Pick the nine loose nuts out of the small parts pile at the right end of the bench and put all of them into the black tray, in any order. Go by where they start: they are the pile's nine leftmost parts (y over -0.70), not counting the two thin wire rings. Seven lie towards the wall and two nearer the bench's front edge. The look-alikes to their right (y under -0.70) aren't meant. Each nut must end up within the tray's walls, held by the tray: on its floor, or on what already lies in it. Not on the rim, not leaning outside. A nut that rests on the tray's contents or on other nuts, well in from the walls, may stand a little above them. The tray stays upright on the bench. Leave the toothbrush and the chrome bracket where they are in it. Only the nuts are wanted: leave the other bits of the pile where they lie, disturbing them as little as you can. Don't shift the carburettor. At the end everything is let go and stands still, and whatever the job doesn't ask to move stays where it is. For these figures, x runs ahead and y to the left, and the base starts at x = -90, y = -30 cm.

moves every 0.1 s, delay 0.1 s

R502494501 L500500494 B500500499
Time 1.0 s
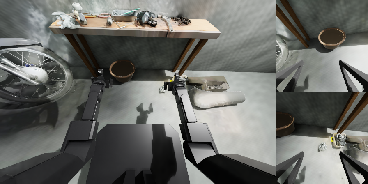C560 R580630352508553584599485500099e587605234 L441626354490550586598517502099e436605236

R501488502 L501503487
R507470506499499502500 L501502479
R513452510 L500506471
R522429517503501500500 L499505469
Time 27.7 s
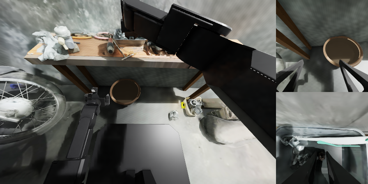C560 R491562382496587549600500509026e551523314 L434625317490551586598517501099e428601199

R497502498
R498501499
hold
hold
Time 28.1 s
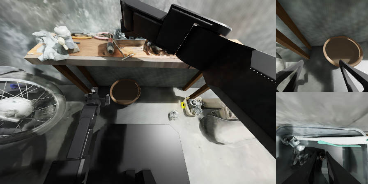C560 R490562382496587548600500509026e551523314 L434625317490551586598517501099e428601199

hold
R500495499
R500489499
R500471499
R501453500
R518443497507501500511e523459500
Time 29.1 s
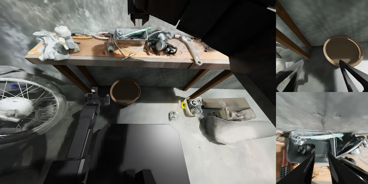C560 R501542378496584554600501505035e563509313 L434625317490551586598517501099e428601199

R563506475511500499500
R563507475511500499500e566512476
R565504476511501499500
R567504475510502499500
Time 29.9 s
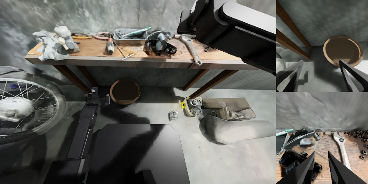C560 R554542364504562578600500495036e613519292 L434625317490551586598517501099e428601199

R567506473502507500500e543516447
R565507474502508500500
R563506474501509499500
R553512481500507499500
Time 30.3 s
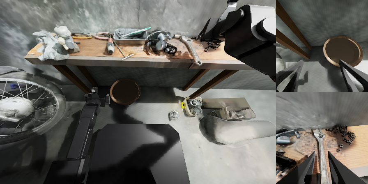C560 R583544355512557581599501485036e630525271 L434625317490551586598517501099e428601199

R543516489500505500500
R530525499499504500500
R524527508499504499500
R515523509498503499500
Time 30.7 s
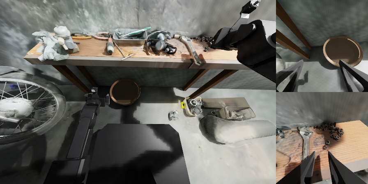C560 R595549352516556581598501480036e636527260 L434625317490551586598517501099e428601199

R510516506
R502508504
R500506500
R501504499
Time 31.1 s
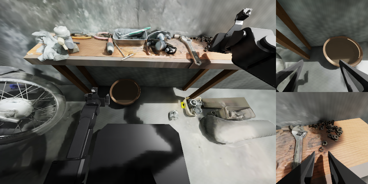C560 R599555355518557580597500478036e636529260 L434625317490551586598517501099e428601199

R500503499
R500503499
R500503499
R500503499
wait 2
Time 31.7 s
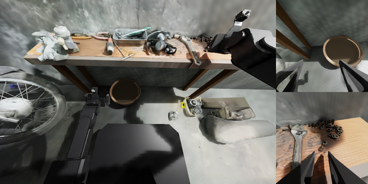C560 R599556355519557580597500478036e636529260 L434625317490551586598517501099e428601199

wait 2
R501504503
R501509507500501500500
R502517511499503501500
R502521514500504500500
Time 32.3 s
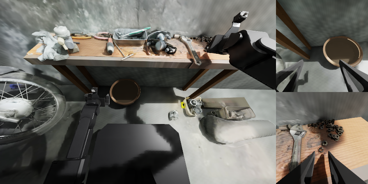C560 R600557356519557580597500477036e636530260 L434625317490551586598517501099e428601199

R502519511499503500500
R503514508
R504506505
R503504502
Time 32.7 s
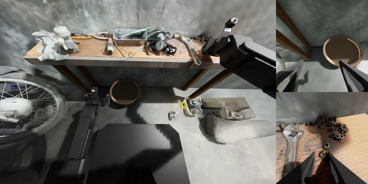C560 R600563360521557579597501474036e633534264 L434625317490551586598517501099e428601199

R501502500
R500502500
R500502500
hold
R500502500500501500473
R500502500500501500473
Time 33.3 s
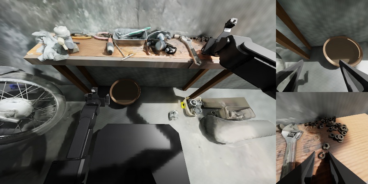C560 R600563361521557579596501473030e633534264 L434625317490551586598517501099e428601199

R498502500500500500485
R498502499499499500493
R499501499500500500493
R500501499500500500493
R498497499
R499493499
R499482498
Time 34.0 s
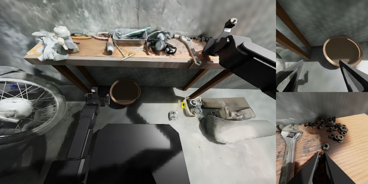C560 R600563361522557579596501473016e633534265 L434625317490551586598517501099e428601199

R499471497
R499464495
R501458495505500499490
R504465495504501498490
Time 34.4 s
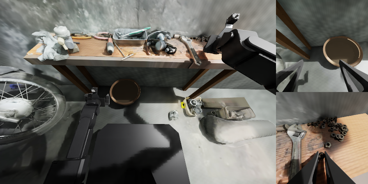C560 R598559359520560577597501474016e633532265 L434625317490551586598517501099e428601199

R504473497504500499490
R503481499504500499490
R506484499503501499490
R505484500503500500490
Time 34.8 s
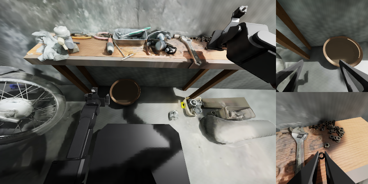C560 R598555358521559578597500474016e633529265 L434625317490551586598517501099e428601199

R505484500504500499490
R506484500503501500490
R506485500503501500490
R504487501
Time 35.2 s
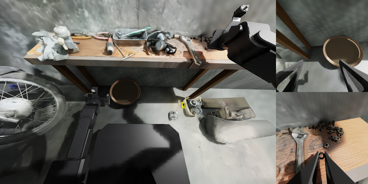C560 R598554358521559578597500474016e634529265 L434625317490551586598517501099e428601199

R502494500
R500496500
R501497500
hold
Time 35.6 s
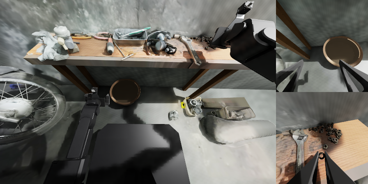C560 R599552358521558579596500474016e634528264 L434625317490551586598517501099e428601199

hold
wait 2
R495498501500499500490
R489496503499498500490
R473492508499496500490
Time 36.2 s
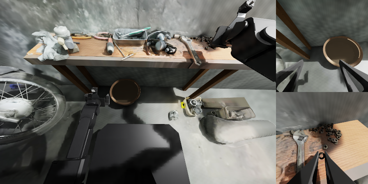C560 R599551358521558579596500474016e634527264 L434625317490551586598517501099e428601199

R459489512498494500490
R438488518497490500490
R433486520497490500490
R431490521495491500490
